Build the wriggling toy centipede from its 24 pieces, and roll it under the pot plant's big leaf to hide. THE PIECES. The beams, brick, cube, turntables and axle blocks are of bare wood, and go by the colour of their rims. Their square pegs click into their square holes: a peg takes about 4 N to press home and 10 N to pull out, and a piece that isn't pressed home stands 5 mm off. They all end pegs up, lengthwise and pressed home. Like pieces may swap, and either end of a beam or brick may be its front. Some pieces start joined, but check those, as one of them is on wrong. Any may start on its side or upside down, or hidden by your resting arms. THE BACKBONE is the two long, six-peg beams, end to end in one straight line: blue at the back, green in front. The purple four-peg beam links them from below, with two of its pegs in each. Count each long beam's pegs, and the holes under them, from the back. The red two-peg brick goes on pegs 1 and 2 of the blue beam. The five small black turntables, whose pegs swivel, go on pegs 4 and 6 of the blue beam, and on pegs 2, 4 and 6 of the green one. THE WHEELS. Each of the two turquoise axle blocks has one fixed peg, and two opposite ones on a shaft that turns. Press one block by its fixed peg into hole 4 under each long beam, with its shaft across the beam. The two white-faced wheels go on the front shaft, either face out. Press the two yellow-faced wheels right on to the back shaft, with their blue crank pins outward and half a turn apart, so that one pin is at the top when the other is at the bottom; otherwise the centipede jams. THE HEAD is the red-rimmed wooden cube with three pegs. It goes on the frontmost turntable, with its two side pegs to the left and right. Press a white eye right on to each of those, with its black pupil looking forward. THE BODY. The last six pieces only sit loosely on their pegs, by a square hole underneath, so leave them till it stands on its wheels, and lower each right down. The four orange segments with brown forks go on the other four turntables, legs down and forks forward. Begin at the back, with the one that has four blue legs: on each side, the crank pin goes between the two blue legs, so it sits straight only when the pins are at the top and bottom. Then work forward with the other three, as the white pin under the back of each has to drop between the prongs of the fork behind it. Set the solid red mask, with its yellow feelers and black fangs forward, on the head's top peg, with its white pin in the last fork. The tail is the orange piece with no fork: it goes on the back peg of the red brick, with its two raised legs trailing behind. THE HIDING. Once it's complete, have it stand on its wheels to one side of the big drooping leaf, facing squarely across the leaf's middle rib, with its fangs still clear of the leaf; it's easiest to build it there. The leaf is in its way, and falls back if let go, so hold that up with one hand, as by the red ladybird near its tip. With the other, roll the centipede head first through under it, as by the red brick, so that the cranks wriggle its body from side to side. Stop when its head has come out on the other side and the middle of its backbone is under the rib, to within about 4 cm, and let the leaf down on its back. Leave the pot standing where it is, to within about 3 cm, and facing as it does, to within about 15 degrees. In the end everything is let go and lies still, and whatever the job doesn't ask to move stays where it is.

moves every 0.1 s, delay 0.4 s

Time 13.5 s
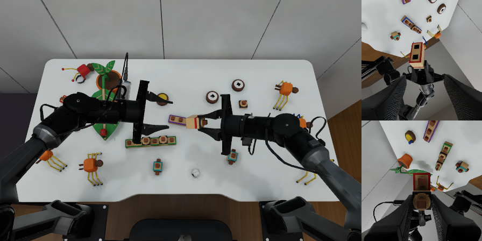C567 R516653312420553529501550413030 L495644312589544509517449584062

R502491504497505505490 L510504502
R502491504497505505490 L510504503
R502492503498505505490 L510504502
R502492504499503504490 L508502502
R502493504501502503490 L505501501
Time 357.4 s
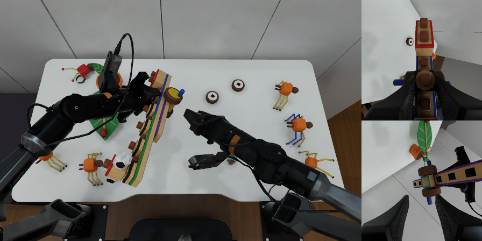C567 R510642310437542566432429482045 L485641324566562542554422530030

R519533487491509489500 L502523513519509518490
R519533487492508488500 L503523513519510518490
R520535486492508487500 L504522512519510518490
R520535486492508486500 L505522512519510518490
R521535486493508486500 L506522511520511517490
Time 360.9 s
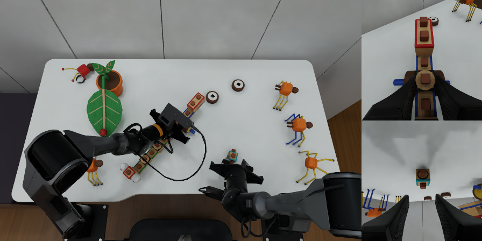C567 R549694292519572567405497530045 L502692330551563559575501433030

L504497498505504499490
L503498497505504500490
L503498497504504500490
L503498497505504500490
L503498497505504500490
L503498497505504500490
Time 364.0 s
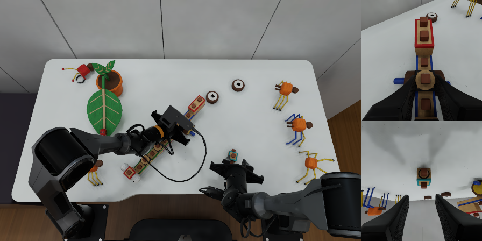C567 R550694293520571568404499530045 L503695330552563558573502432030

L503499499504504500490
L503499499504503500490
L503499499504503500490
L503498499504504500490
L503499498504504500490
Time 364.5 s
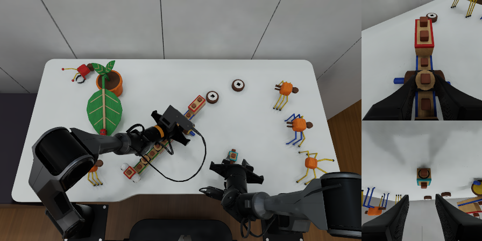C567 R550694293520571568404499530045 L503696330552563558573502432030

L503499498504503499490
L503499499504503499490
L503499499504504500490
L503498498503504500490
L503499498503503500490
L503499498503503500490
L503499498503503500490
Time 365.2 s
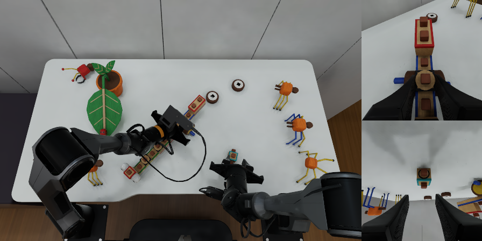C567 R550694293520571568404499530045 L503696330552563558573502432030

L503499498504504500490
L503499498504504500490
L503499498503503500490
L503499498503503500490
L503499498503504500490
L503499498504504500516
L503499498503503500516
L503498499503503499514
L501501496503504500500
L500504494502504501500
L499505494502504502500
L499506494501504502500
L499506494501504502500
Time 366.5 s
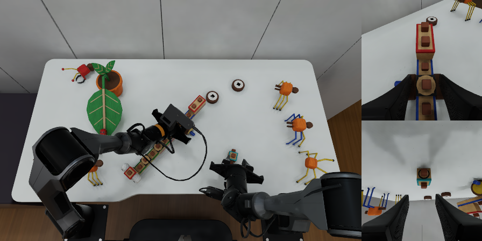C567 R550694293520571568404499530045 L504694331553561559574502432045

L499506494501504502500
L498506494501504502500
L498506494501503502500
L498506494501503502500
L498506495501502502500
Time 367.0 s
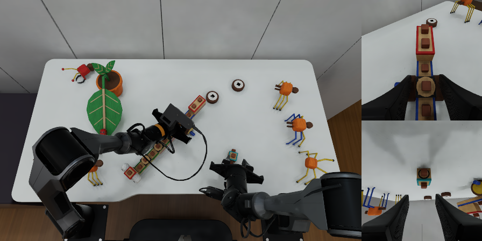C567 R550694293520571568404499530045 L504694331553561559574501432045

L498506494501502502500
L498506494501503502500
L498507494501503502500
L498507494500502502500
L497507494500502502500
L497507494500502503500
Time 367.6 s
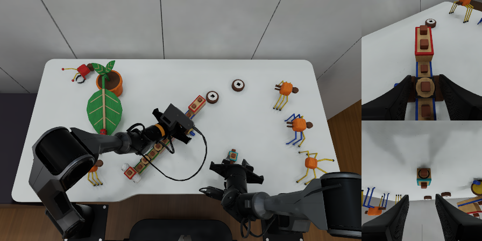C567 R550694293520571568404499530045 L504693331554560559573502431045

L497508494500502503500
L497508493500503503500
L497507493500502503500
L497507494500502502500
L497508493500503503500
L497508493500502502500
L498507493500502502500
L498507493500502502500
L498507493500502503500
L497507493500502503500
L497508493500503503500
L497508493500503502500
L498508493500503502500
R500506507 L497508494500502502500
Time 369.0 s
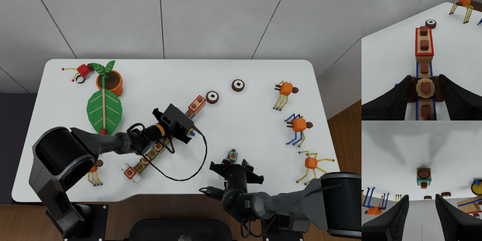C567 R550694293520571568404499530045 L504693331554560560573502432045

R500510512 L497508494500502502500
R499512512 L497507494500502502500
R500512510 L497508493500502503500
R501511509 L497508494500502503500
R502510508 L497508493500503503500
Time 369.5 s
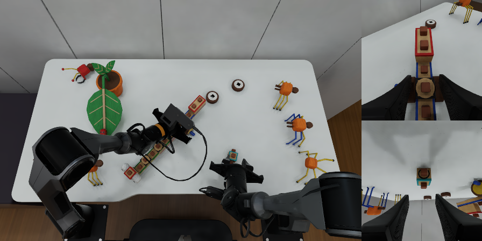C567 R550695294521570568404500529045 L504693331554559559573502431045

R501507505 L497508493500503502500
R500506504 L497508493500502502500
R501507504 L497508494499502502500
R502508505 L497508494500502502500
R502508505 L497508493500502503500
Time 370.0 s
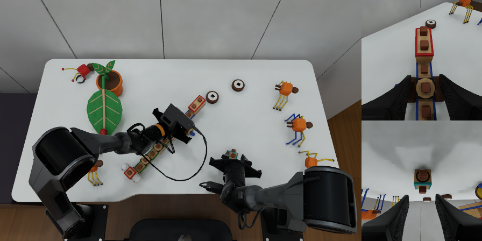C567 R550699298520570569404500528045 L504693331554559560573502432045

R501506503 L497508494500502503500
R501504501 L497508493500503503500
R501503500 L497508493500503503500
R501502500 L497508493500502502500
R501502499 L497508493499502502500
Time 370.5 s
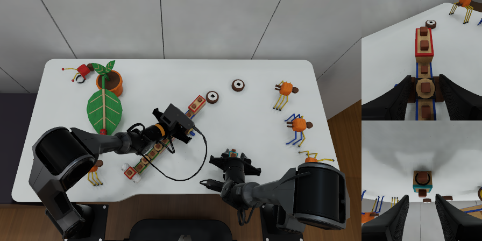C567 R551701300520570569404500528045 L504693331554559560573503432045

R501502499 L497508493500503503500
R500502499 L497508493500502503500
R500502499 L497508493500502503500
R500502499 L497508493500503503500
R500502499 L497508493499503502500
R500502499 L497508493499503502500
R501502500 L497508493499502502500
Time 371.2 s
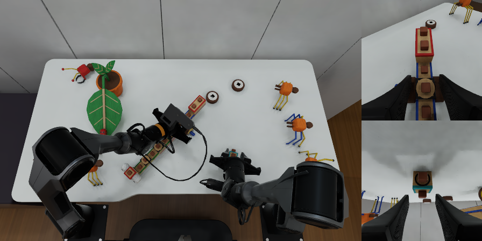C567 R551701300520570569404500528045 L504693331554559560573503432045

L497508494500502503500
L497508494500502503500
L497508493500502503500
L497508493500502503500
L497508493500502503500
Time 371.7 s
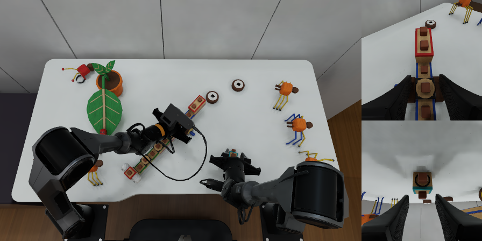C567 R551701300520571568404499529045 L504693331554559559573502431045

L497508493500503503500
L498508493500503503500
L498508493500503503500
L498508493500502503500
L497508493500503503500
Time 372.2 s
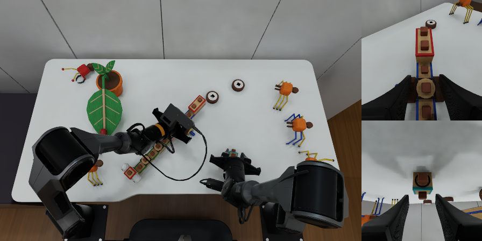C567 R551701300520571568404499529045 L504693331554559560573502432045

L498508493500503503500
L498508493499502502500
L497508493499502502500
L497508493500502503500
R499500500501500500460 L498508493500503503500
R500500500501500500460 L498508493500503503500
R499500500501500500469 L498508493500503503500
R500499500501500500488 L498508493500503503500
R500499500500500500488 L498508493500503503500
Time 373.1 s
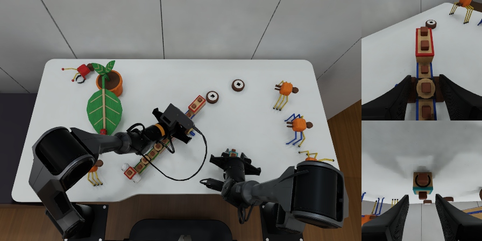C567 R551702300520571568404499529032 L504693331554559560573502432045

R500499500500500500488 L497508493500503503500
L497508493500503503500
L498507493499502502500
L498507494
L498507494
L498507494
L498507494
L497507494
L497507494
L498507494
L497507494
L497507494
L497507494
L498507495
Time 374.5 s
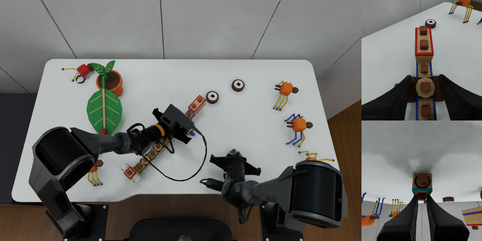C567 R551702300520571568404499529013 L504693331554560559573503431045

L498507495
L498505496
L498505496
L498505496
L498505496
L498505496
L498505497
L499505497
L499504497
L498504497
L499504497
L499504497
R499487500 L490495490499500501516
R498474500500500501490 L481485483499499501516
R493474500499501505490 L475474487496495500508
R488481500498502509490 L473469494493491499500
R485488500497503512490 L474471501491488498500
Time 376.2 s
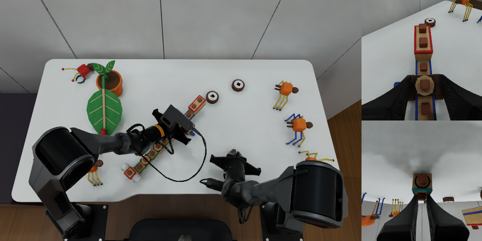C567 R551701300519571568404499529013 L504693330554560559572503431053

R479492501495503515490 L471474501488485496500
R474495501494503518490 L469475501485484495500
R470496502494503520490 L470475500483483493500
R468495503494503521490 L472476499483483491500
R467494505494503522490 L476480497483484490500
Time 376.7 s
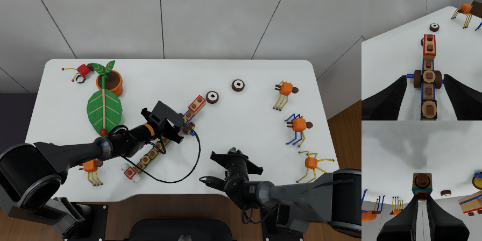C567 R548693300514574565406489533013 L494680327549563560579497439061

R466493506494503523490 L478483496483484490500
R465491507494503523490 L482485495482485489500
R465490508495504523490 L484485494482486488500
R465487510495504524490 L487486493482487487500
R465486511495504524490 L489486492482487487500
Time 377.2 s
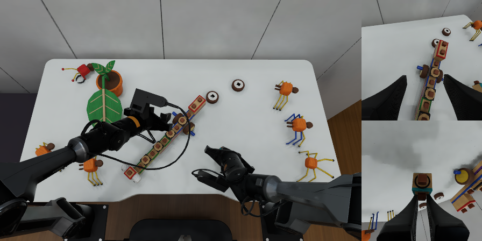C567 R538692300498581558413470539013 L483671326543571556589476462061

R465483512496503524490 L492486492483488487500
R465481512496503524490 L493486492482488487500
R466479513496503525490 L495486493482489486500
R467477515497503525490 L497486493482489485500
R468474515497502525490 L500485493483490484500
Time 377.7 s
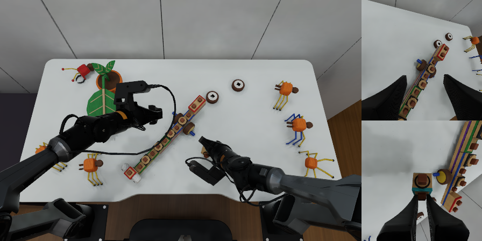C567 R527689303479582553426451547013 L478665323546575547588454487061

R469472516497501524490 L502484493483491484500
R471471516497501524490 L503483494483491484500
R472469516497501524490 L504482494483492483500
R474468516496501524490 L505481495483492482500
R476467516496501525490 L507480496483493482500
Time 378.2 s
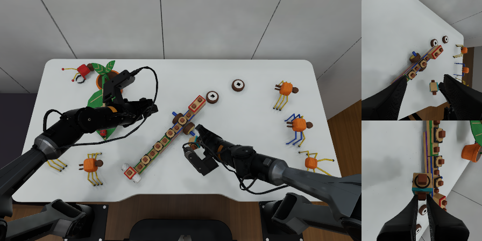C567 R517682308458576550446435554013 L477659321554575537577438514061

R478466516496500525490 L508479497484494481500
R480466516496499524490 L508478497484495481500
R482465516496499524490 L509479498484496481500
R484464516496498524490 L510479500484496480500
R487464514496497523490 L511479501484497479500
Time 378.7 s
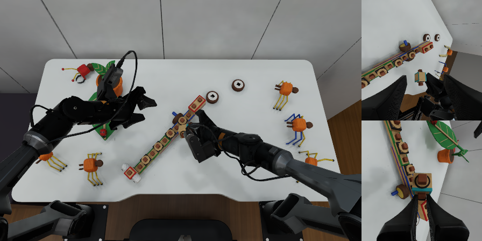C567 R509672314439563548469425558013 L478652319567568529558427537061

R489463514496496523490 L511479502484498479500
R492462513496496523490 L511479502486499478500
R495461512496495523490 L512479502487500477500
R497466508497495519490 L513486502491501482500
R498473505498495514490 L512493501495502488500
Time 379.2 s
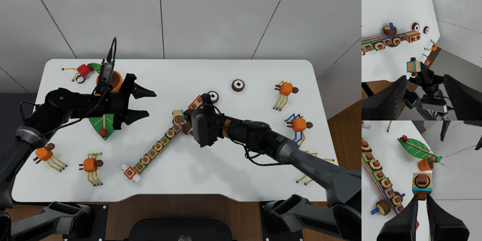C567 R505659321423545546492423563013 L481642320582553523534424555061

R498480503498496510490 L511499500497502493500
R498484502498497508490 L510502499498502495500
R498486502499497508490 L510504498498502496500
R498487502499497507490 L510505498498502497500
R499486503499497507490 L510505499498502497500
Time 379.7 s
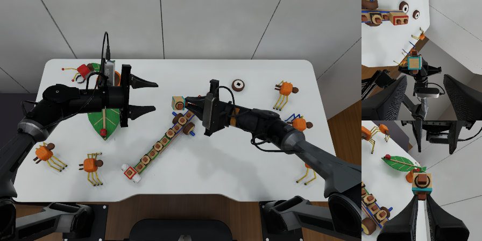C567 R505648325414529542507425566013 L485636321591536520516425564061

R499487503499497507490 L508505500498502497500
R498490502500497505490 L506506500
R497493500500497504490 L504506500
R497494500500498503490 L503505499
R497495500500498502490 L503506499
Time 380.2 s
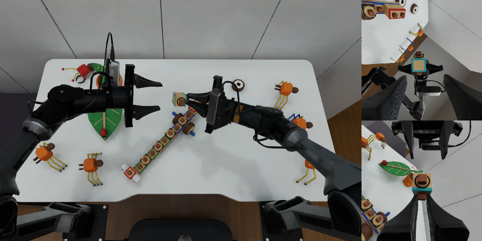C567 R505644326412523541512427567013 L488635321593533519514425565061

R497495501 L503506499
R497495501 L503506499
R497495500 L503506499
R497496500 L503505499
R497496500 L502504498
R497496500 L501502498
R497496500 L501502498
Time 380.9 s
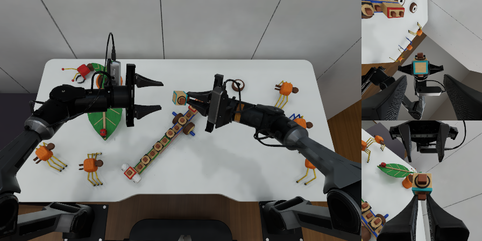C567 R505644326411522540512427567013 L488636322593532518513425565061

R497496500 L501501498
R497496500 L501501498
R497496500 L501501498
R497496500 L501501499
R498497500 L501501499
R499498500
L501501498
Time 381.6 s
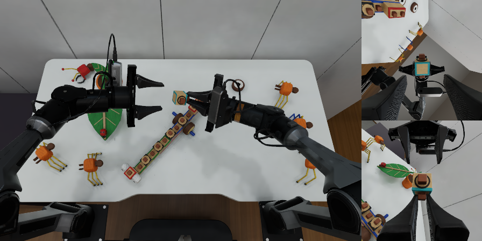C567 R505643326411522540512427567013 L489637322593532518513425565061

L501501498
hold
hold
hold
hold
hold
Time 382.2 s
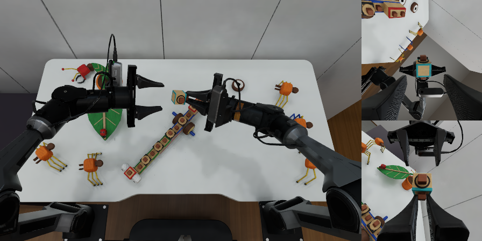C567 R504643326410521539512427568013 L489637321593532518513425565061

hold
hold
L505500501500499501500
L510501502
L513502503500497501500
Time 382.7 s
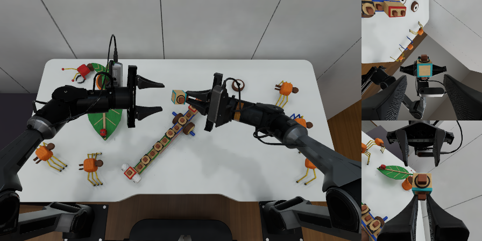C567 R504643326410521539512427568013 L489637321593532517513425565061

L513501506499496501500
L512501508500496501500
L512502508499497501500
L507500508
L507499508
L506499508
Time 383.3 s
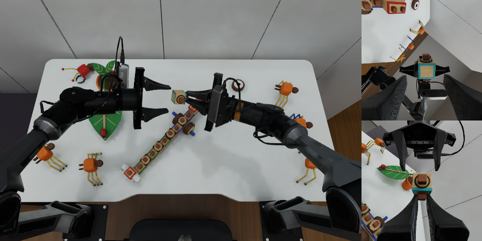C567 R504643326410521539512427568013 L494638320593533517514426566061

L507499508
L507499507
L507498507
L508498508502498500500
L505497507502498500500
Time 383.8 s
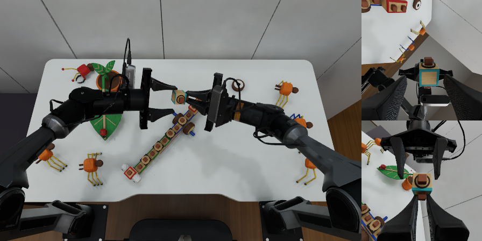C567 R504643326410521539512427568013 L498640321593534517514427567061

L502497507502498500500
L500496506502498500500
L500496506
L500496505
L499496505
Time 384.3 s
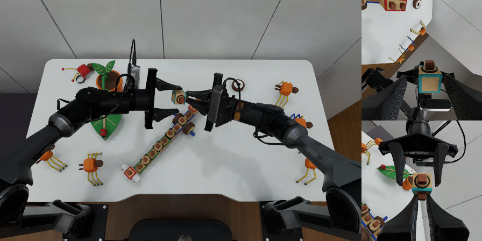C567 R504643326410521539512427568013 L500641322593534517514427567061

L499496505
L499496506
L499496506
L499496505
L499496505
L499496506
L499496505
L499496505
L499496505
L499496505
L499496505
L499497505
L499498503
L499499502
L500499501
hold
L500499501501500500460
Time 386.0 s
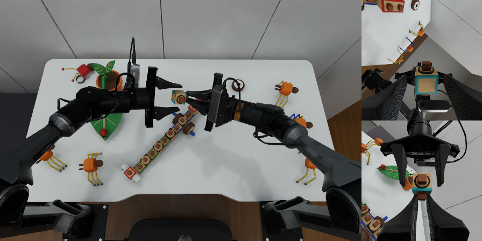C567 R504643326410521539512427568013 L501640323592533519513426566061

L500499501501500500460
L500499501501500500460
L500499501500500500470
L500499500500500500470
L500499501500500500470
L500499501
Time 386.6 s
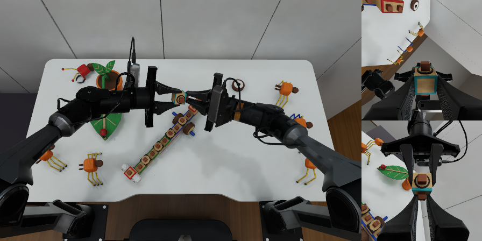C567 R504643326410521539512427568013 L501640323592533519513426566031

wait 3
R500500500500500500516
R500500500500500500516
R500501499500500500513
hold
L499502499
hold
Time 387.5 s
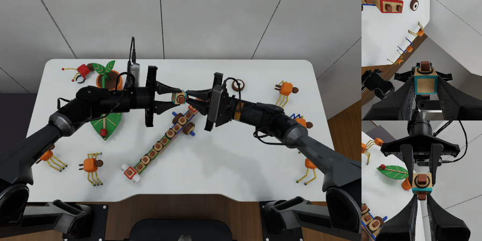C567 R505642326410521539512427567026 L501640323592533519513426566031

hold
hold
hold
hold
hold
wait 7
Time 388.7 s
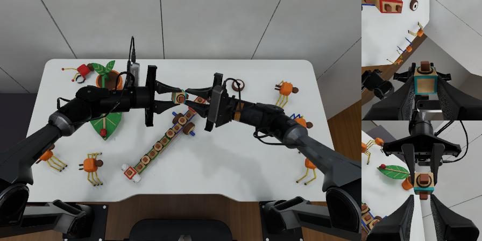C567 R505643326410521539512427567027 L500640323592533519513426566031

R511498500498502501540
R522496500497504501540
R525497515494510501540 L500500500
R522499528491514501524
R518503538488518501511 L500500501
R519504545488520501500
R519506547487522502500 L498499500501500501490
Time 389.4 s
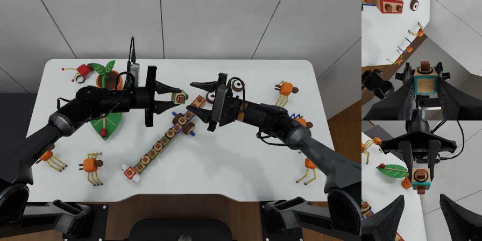C567 R509642327412521542516430569074 L500640323592533519513426566031

R520507546487522503500 L497499499502500502490
R520508544486522504500 L490498495505500506490
R519509542486522504500 L484495491508501509490
R518510539486521505500 L478496489510500511490
R518510537487521505500 L476498490511499513490
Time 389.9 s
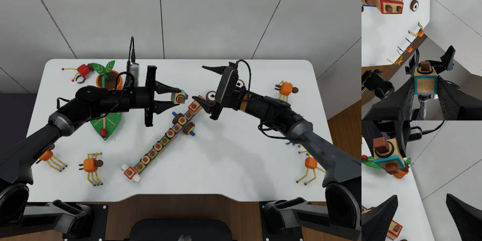C567 R515645342424528559535442574085 L500640323592534519514426566031

R516511534487521505500 L475501491511499513490
R515512532487520505500 L474503493511499513490
R515513530486520505500 L473504494511498513490
R515514528486520505500 L473505494511498513490
R514516525486520505500 L473505495511498514490
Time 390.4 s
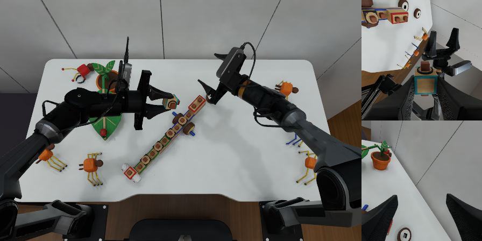C567 R523650357441537572559459569085 L493640319587545521527422556031

R514517523487520505500 L473505496511497514490
R513518520487520506500 L472505497512497514490
R512518518487520506500 L471505498512497513490
R511519515486520506500 L471505499512497513490
R510519513486520506500 L471505499512497513490
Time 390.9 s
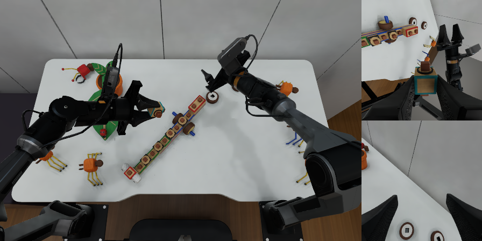C567 R528658368459549577578476557085 L483643314577558526543422544031

R509520510486519505500 L471505500512497514490
R508521508486519505500 L471504500512497514490
R507522505486518504500 L471503500512497514490
R506522503486519504500 L470503500512497513490
R504522500486519505500 L470503501512497513490
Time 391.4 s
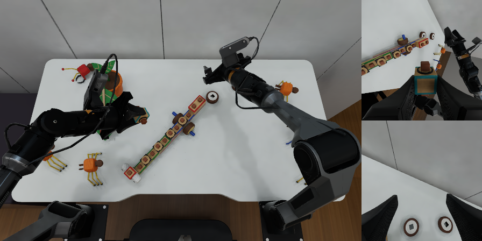C567 R533667374476562575593493536085 L471647311565567535558426534031

R503522498485519505500 L470502501512497513490
R502523496485519504500 L471501502513498514490
R501523494485519503500 L471500502513498514490
R500523491485519503500 L470499502513498514490
R499523488485519503500 L470499501513498514490
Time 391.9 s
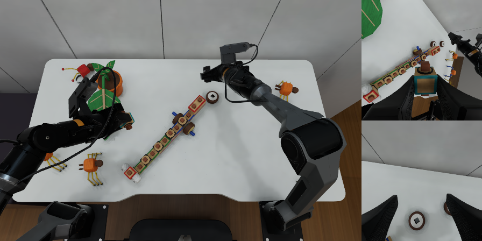C567 R535678374490575565599503511085 L460650309551574544572435526031

R498522486485519503500 L471498501513498514490
R497522484485518502500 L472497501513498515490
R496519484486517502500 L474495502513498514490
R496516484488515501500 L476494503512498511490
R497512486490513500500 L480493503510498508490
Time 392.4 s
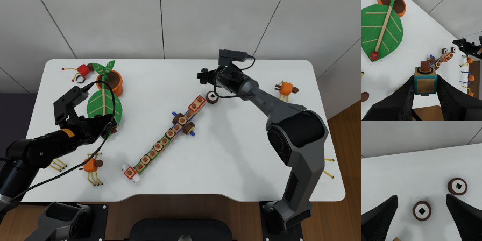C567 R535689370501588548598507484085 L449653307536576554583448519031

R498506492493508500500 L488493504508498505490
R499504493494507500500 L491492504508499504490
R499502494495506499500 L491492504507498504490
R499502494495506499500 L492492504507498503490
R498503493495506499500 L492491504507498503490
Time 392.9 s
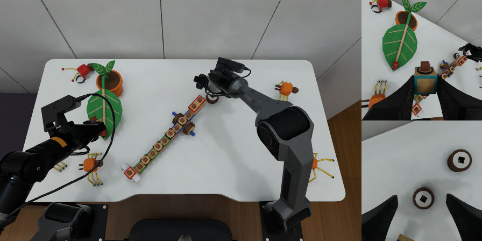C567 R534697364507594532593505464085 L440653306523576561591460515031

R498503493495505499500 L492492504507499503490
R498503493495506499500 L492491503507499503490
R499502495496504499500 L494492504507499502490
R500500497498503499500 L496492504506499501490
R500498499 L498492505505499501490
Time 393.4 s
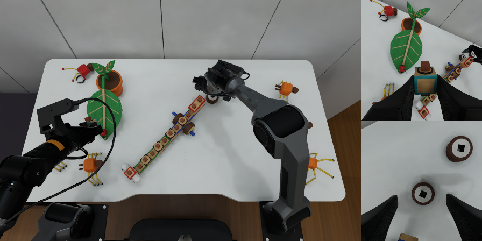C567 R533699362509596526590503457085 L437653306518575564593466513031

R500497500 L499492505505499500490
R500497500 L498492505505499500490
R500497500 L500491504505499499490
R501497500 L501492504504499498490
R501497500 L501492504504499498490
